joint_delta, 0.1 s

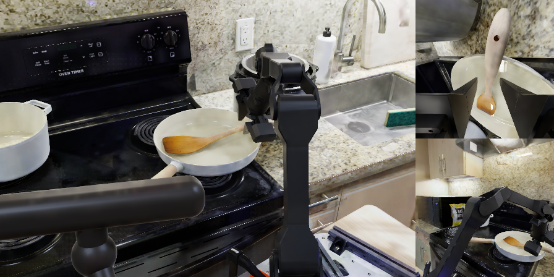R joints -25 121 103 -47 -17 74, 480 -166 130, 49 10 -87, -87 12 -48, 40. Camera -427 386 741, 76 -37 -53, -44 -90 0

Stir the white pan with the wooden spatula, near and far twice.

R504516501516502505501
